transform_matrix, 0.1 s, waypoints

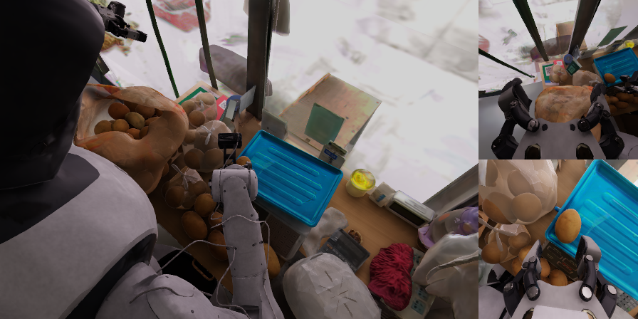R 410 -43 176, 50 38 -77, 63 -78 3, 67. L 460 350 489, 79 -21 -57, -26 -97 1, 120. Camera 60 -326 958, 42 33 -85, 61 -79 0
right matrix: 0.592 0.629 0.504 0.410 0.500 -0.777 0.382 -0.043 0.632 0.026 -0.775 0.176; gripper: 0.067
left matrix: 0.555 -0.256 0.792 0.460 -0.141 -0.967 -0.214 0.350 0.820 0.007 -0.572 0.489; gripper: 0.120

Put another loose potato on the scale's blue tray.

right matrix: 0.529 0.731 0.430 0.377 0.638 -0.677 0.366 -0.050 0.559 0.081 -0.825 0.161; gripper: 0.066
